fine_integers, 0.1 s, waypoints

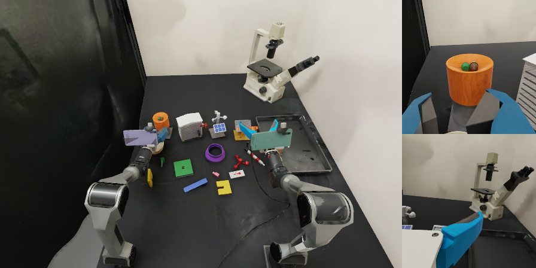R 528 -264 215, 100 9 -3, 9 -100 4, 151. L 574 237 125, 99 -8 -15, -9 -100 -1, 112. Camera -112 -6 858, 66 1 -75, 1 -100 -1
52783,-26413,21530,-22199,-1409,-21636,15100,57421,23715,12516,23392,-1132,20220,11189

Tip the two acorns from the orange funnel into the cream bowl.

52783,-26412,21532,-22198,-1410,-21637,15100,58418,23530,12770,23193,-1015,20389,11166
